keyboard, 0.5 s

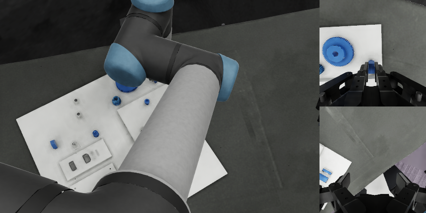R 288 458 159, 1 100 1, 88 0 -47, 85. L -13 735 418, 0 100 0, 89 0 46, 11. Camera 777, 0 91 40, 100 0 0

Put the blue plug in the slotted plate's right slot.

L> a17 r28 s22 x11
